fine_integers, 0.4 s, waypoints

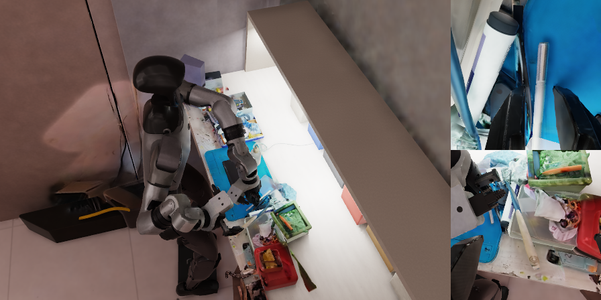R 172 -273 153, 74 32 -59, 39 -92 0, 81. L 252 -150 17, 14 -20 -97, -60 77 -24, 18. Camera 101 -850 1196, 5 62 -78, 100 -8 0
17238,-27287,15269,-25942,-5245,-13197,8140,25170,-14961,1690,-9888,28905,-3553,1846

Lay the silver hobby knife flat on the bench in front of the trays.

17238,-27302,15268,-25952,-5241,-13200,8140,25055,-14919,1633,-9916,28936,-3507,0
